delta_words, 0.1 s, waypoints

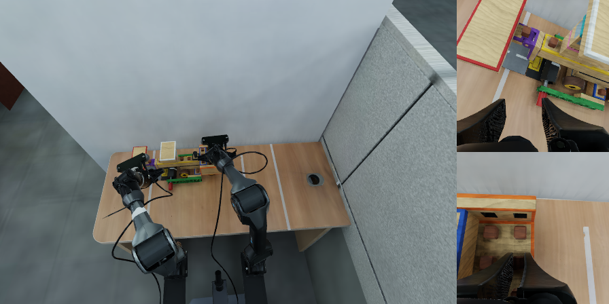R -47 919 591, -2 86 50, 99 -3 10, 13. L -313 862 450, 0 87 50, 90 -22 38, 39. Camera 1026, 0 83 56, 100 0 0

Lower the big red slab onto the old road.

R right 0 tipaway 0 close 13 L left 75 up 43 away 35 tipaway 9 ccw 27 tipright 23 open 1
